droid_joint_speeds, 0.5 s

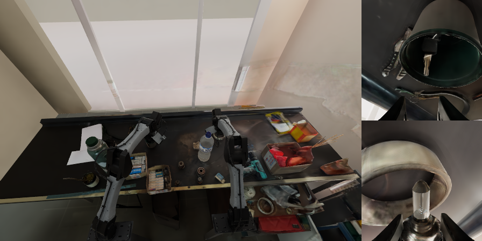R joints -1 140 120 -47 19 -108, 564 -374 56, 36 -33 -87, 92 28 28, 32. L joints -25 140 131 -64 -24 103, 521 145 111, 43 25 -87, -78 59 -22, 29. Camera -91 -37 907, 67 -4 -74, -7 -100 0

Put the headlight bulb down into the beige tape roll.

[0.00, -0.01, -0.04, 0.03, 0.00, 0.00, 0.74, 0.00, 0.00, 0.00, 0.00, 0.00, 0.00, 0.70]
